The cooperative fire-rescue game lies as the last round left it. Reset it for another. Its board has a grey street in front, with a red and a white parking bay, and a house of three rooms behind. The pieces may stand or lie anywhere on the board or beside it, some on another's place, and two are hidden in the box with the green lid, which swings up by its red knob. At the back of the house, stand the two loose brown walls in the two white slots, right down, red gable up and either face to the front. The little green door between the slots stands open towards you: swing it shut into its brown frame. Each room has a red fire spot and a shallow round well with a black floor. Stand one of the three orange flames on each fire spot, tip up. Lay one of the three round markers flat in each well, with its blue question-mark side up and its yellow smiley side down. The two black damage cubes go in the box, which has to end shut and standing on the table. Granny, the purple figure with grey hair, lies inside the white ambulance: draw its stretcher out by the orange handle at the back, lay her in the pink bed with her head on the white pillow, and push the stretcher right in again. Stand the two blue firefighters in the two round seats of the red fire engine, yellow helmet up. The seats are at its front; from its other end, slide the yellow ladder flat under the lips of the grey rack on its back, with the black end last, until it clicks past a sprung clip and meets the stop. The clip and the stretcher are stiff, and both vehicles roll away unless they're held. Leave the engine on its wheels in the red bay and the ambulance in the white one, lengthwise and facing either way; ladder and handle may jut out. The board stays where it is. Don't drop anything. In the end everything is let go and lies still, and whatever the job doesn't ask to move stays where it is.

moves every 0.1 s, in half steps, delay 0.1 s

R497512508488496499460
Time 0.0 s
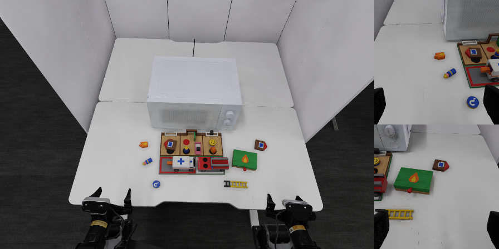C558 R598711301508553584600498492100 L443706307506546589600500493100

R491526519474492500460
R484548533448488498460
R481564541430486497460
R477570550419484494460
R476572552415484492473
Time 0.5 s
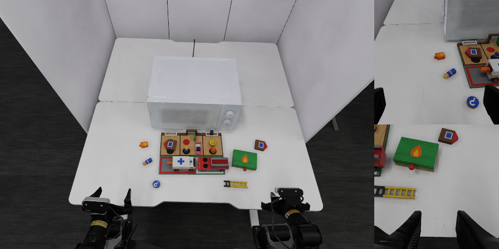C558 R595722307504581558600495500020 L443706307506546589600500493100

R474576558427484491489
R476578564441486492500
R477572570492490501500
R475566574537494509500
R475558568559496516500
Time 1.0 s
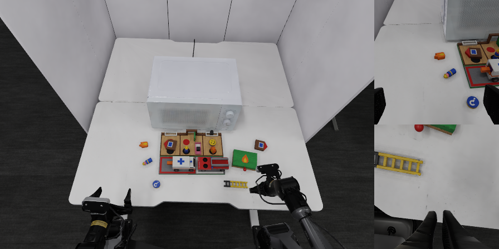C558 R591739318502595531599494510008 L443706307506546589600500493100

R478552560563498518500
R480544558557500516500
R482540557551500512500
R482538557541498511500
R480542554533496508500
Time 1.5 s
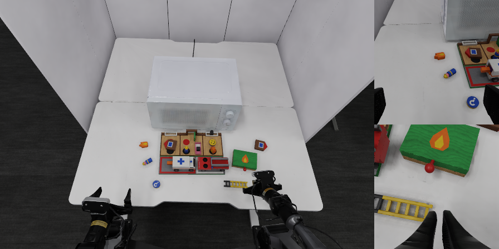C558 R586751329493577563600502510008 L443706307506546589600500493100

R482544551524496504500
R486544551520498503500
R487542549514498501500
R485536547510496499500
R489530541506496500500
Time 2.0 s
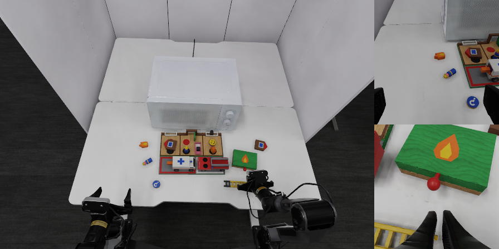C558 R584763337490572569599503511008 L443706307506546589600500493100

R491524539502498498500
R494510528
R495502518
R497498510
R497498508
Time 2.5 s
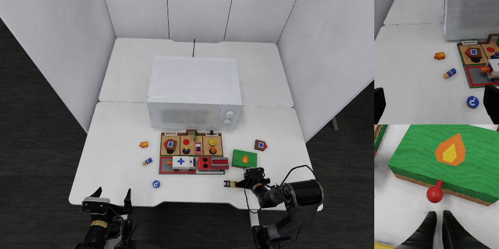C558 R583766341491572569599502511008 L443706307506546589600500493100

R497498508
R496498506
R496498506
R498498504
R498498504
hold
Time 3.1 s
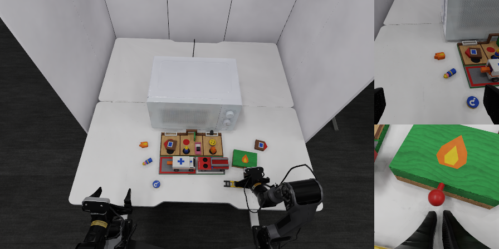C558 R583766342490572569599502512008 L443706307506546589600500493100

hold
hold
hold
R498500502504498502500
R496502506510498503500
R495502508514498505500
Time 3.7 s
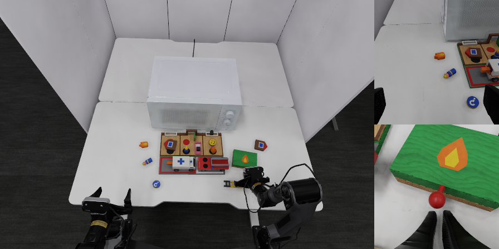C558 R582766343490570571599502513008 L443706307506546589600500493100

R494502506516500505500
R496502504514500503500
R498500502512500503500
R502482504510502503500
R504466504508502503500
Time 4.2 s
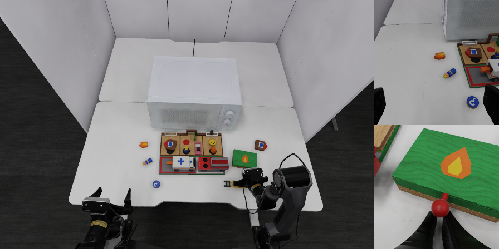C558 R581766345488563577599502514008 L443706307506546589600500493100

R507444514514504503500
R509432519520504505500
R510430529518506503500
R513432539512506503500
R515440549506508502500
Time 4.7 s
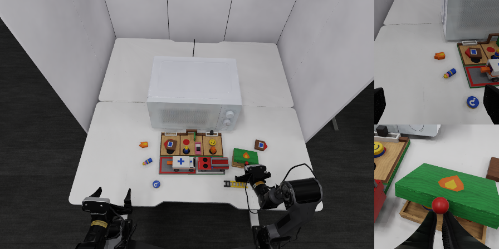C558 R583753351489552585599502511008 L443706307506546589600500493100

R516444555504508502500
R516454563504508502500
R519460567504508502500
R519470573506508502500
R519480577506508500500
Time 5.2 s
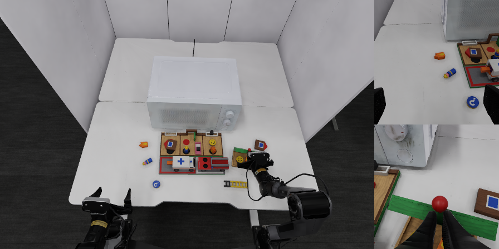C558 R586744364493549587600502506008 L443706307506546589600500493100

R520492579508508499500
R518502579508506499500
R517512573508506499500
R517516571508506499500
R516520555506504500500
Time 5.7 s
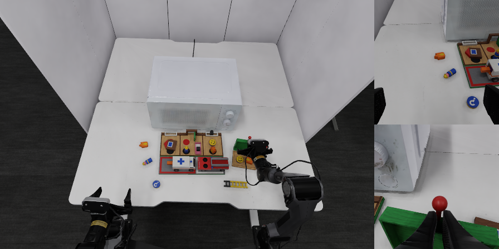C558 R588745381497544590600502502008 L443706307506546589600500493100

R513522541
R510518521
R507512508
R506508500
R506506498
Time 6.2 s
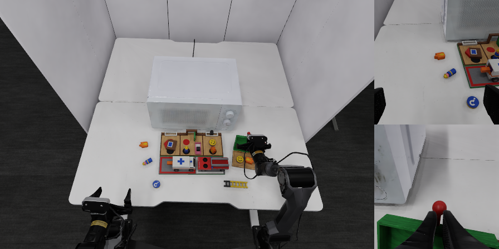C558 R589747386498542591600502501008 L443706307506546589600500493100

R506506498
R504506498
R504506498
R502506498
R502504498
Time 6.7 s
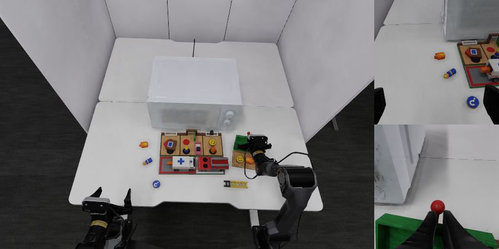C558 R590747386498542591600502501008 L443706307506546589600500493100

R500504498
R500504498
R500504498
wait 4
R499488488502500500538
R498474478504500500538
R499462462495512514523
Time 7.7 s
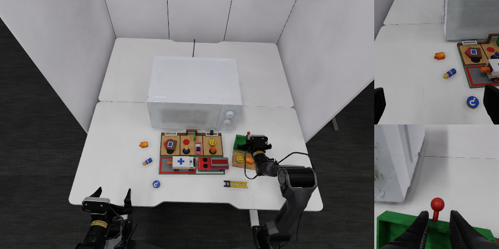C558 R590747385498543590600502501041 L443706307506546589600500493100

R503452454486522529505
R509466453471536548500
R515488453460544559500
R513504457454548565500
R512506465457550567500
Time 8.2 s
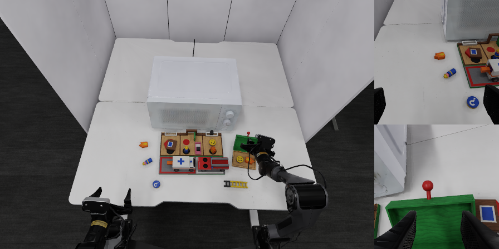C558 R592745374503563577592528474045 L443706307506546589600500493100

R512506469459552569500
R510506471459552571500
R510504473461552571500
R508504475461550571500
R506508476461548573500
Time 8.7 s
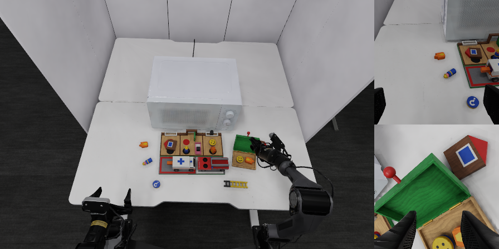C558 R595748367491584554554549432045 L443706307506546589600500493100

R502510476461548573500
R500510476461546575500
R498510476461546577500
R498508478461544577500
R497508482461542579500
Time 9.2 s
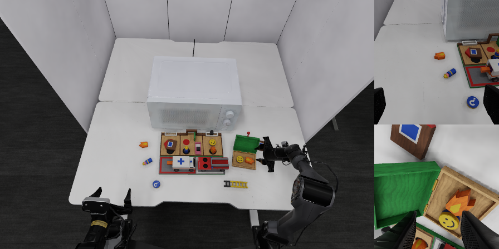C558 R597752361461585535500539408045 L443706307506546589600500493100

R493508488465536575500
R491508491469534570500
R490506497474526560500
R490504501480522552500
R490506505486512535500
